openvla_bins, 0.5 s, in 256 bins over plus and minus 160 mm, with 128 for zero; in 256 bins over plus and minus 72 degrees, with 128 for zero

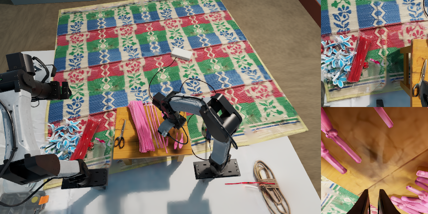R 85 95 968, 21 46 86, -72 -53 45, 12. L -420 -54 749, -2 5 100, 100 -7 2, 98. Camera 1186, -1 -51 -86

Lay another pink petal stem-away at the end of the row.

128 127 129 148 176 214 30 128 128 128 128 128 128 255
